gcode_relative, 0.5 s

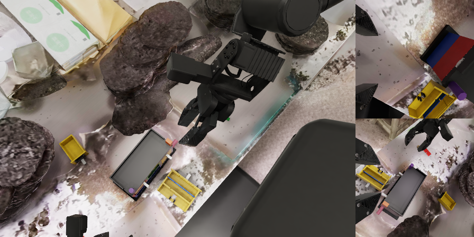R 284 -64 342, 12 53 -84, 69 -66 -31, 49. L 239 254 77, -7 -48 -88, -71 -60 38, 82. Camera 178 68 946, 22 -23 -95, -72 -69 0

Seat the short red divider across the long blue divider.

T1 G91 G1 X1.0 Y0.7 Z1.5 A0.2 B-0.4 C0.3 S50.2
T2 G91 G1 X24.5 Y41.5 Z-18.4 A9.8 B-6.0 C-17.8 S81.9
